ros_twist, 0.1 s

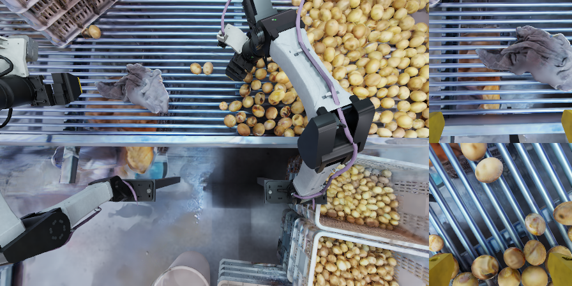R 413 -100 643, 19 36 -91, 87 -48 -1, 76. L 273 342 817, 48 1 -88, 0 -100 -1, 94. Camera 78 -64 1265, 12 6 -99, 0 -100 -6

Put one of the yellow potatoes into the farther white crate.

right_twist: {linear: {x: 0.077, y: 0.131, z: -0.132}, angular: {x: -0.02, y: 0.01, z: 0.29}}
right_gripper: {position: 0.075}
left_twist: {linear: {x: 0.000, y: 0.000, z: 0.000}, angular: {x: 0.00, y: 0.00, z: 0.00}}
left_gripper: {position: 0.094}
